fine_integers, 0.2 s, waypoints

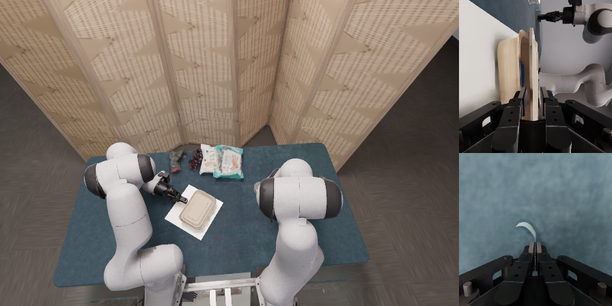R 360 -352 30, 0 -2 -100, 6 -100 2, 1. L 359 207 67, -37 -91 -15, -6 -14 99, 19. Camera -128 -32 1223, 57 1 -82, 2 -100 1
35995,-35162,2968,31179,884,-27,139,35922,20670,6689,16979,-3376,-2833,1876

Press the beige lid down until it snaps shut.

35750,-34515,6295,31415,730,-30,32,36469,22194,9673,18628,-4051,-2853,1838
